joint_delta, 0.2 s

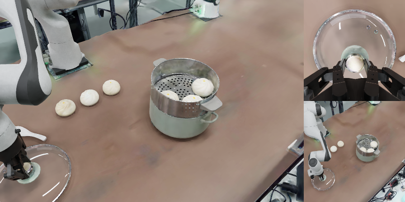R joints -26 31 -6 -107 5 136 30, 541 -329 98, -2 1 -100, -94 34 2, 41. Camera 1017 -219 718, -55 42 -72, 59 80 1

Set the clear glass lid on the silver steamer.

R505466498480496491504460
